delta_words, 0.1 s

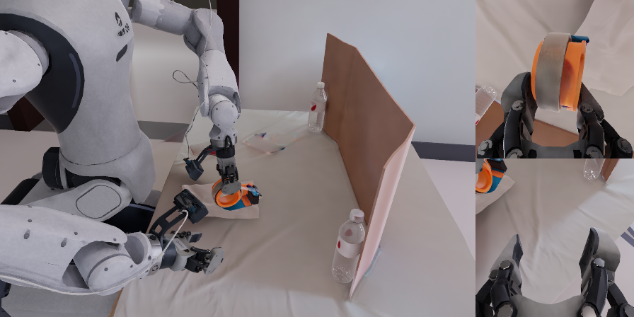R -61 597 514, 67 50 54, 63 1 -78, 74. L -27 688 823, 7 98 -20, -34 21 92, 48. Camera 827, 0 57 82, 100 0 0

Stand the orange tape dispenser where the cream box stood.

R right 0 tipaway 0 open 1 L left 11 down 17 near 59 cw 10 close 44
